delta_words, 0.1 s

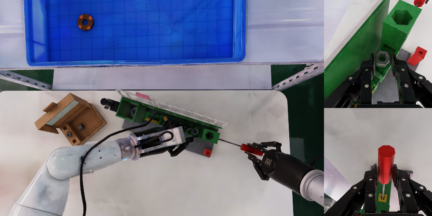R 209 777 -60, -34 90 28, -30 18 -94, 22. L 22 764 -3, 73 66 18, 25 -1 -97, 25. Camera 870, -11 99 11, 99 11 0

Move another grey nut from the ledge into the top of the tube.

R right 0 tipaway 0 close 22 L left 11 up 28 near 2 tipright 1 close 11
